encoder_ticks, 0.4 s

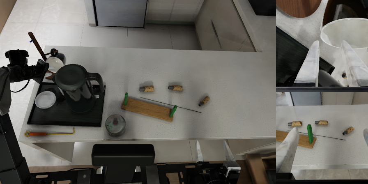R joints -1 1 -1 2 1 -1, 134 -335 237, 100 1 -5, 1 -100 0, 97. L joints 10 136 -86 3 -28 -52, 530 365 109, 62 -35 -71, 55 -45 70, 31. Camera -5 -3 871, 48 -9 -87, -2 -100 9
2039,2057,2039,2071,2059,2041,97,2161,3590,1067,2077,1735,1459,31

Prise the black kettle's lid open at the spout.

2039,2057,2039,2071,2059,2041,97,2178,3476,1108,2180,1694,1551,32
